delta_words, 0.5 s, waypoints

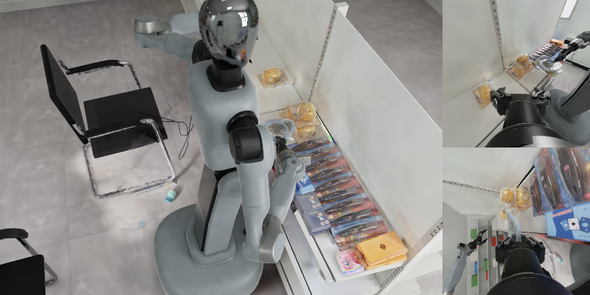R 250 1320 1179, -7 42 91, 4 91 -42, 17. L 128 1220 1550, 66 67 -34, -46 1 -89, 102. Camera 1432, 0 76 65, 100 0 0

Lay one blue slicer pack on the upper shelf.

R left 7 down 23 away 64 tipnear 5 ccw 6 close 7 L right 0
